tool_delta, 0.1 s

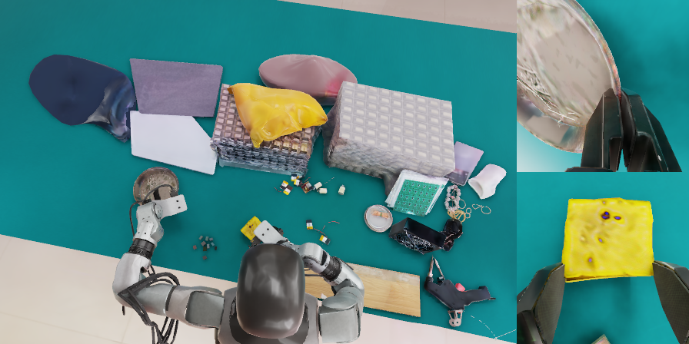R 23 970 174, -49 74 46, 69 0 73, 58. L -299 971 264, -10 93 35, 27 37 -89, 2. Camera 1017, 1 93 37, 100 -1 0

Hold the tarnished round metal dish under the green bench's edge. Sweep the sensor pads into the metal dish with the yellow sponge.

R500500500500500500492 L500500500500500500498
